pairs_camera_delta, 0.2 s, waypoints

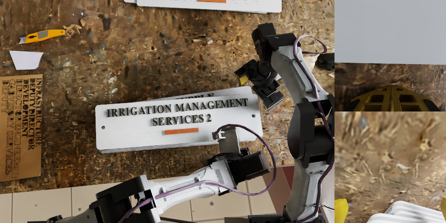R 262 -55 1090, -5 43 90, 58 74 -32, 94. L 207 126 1052, 32 -20 93, 89 -26 -37, 0. Camera 1060, 0 -27 -96

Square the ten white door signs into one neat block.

R: position x=+2 y=+7 z=+12 rotation rx=-0.6 ry=+0.1 rz=+0.0 grip=+1 | L: position x=-6 y=+9 z=+23 rotation rx=-1.7 ry=-2.0 rz=+1.1 grip=+1
